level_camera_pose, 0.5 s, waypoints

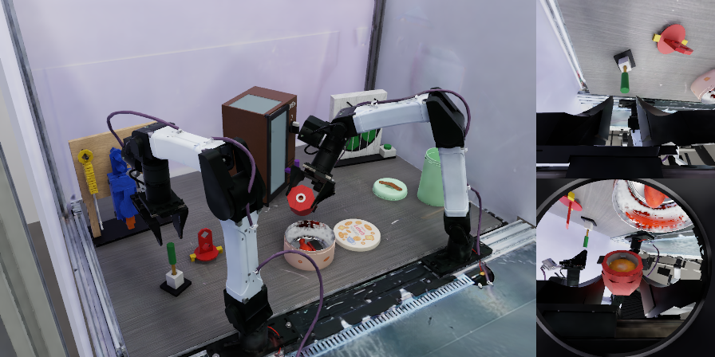R 87 669 997, -48 67 -57, 86 24 -45, 67. L -233 691 873, -5 100 6, 83 0 56, 42. Camera 853, 0 52 85, 100 0 0
R522667499452567443586524455067 L442673468495600506583500556042

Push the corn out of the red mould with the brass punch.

R522672494458560432586504450026
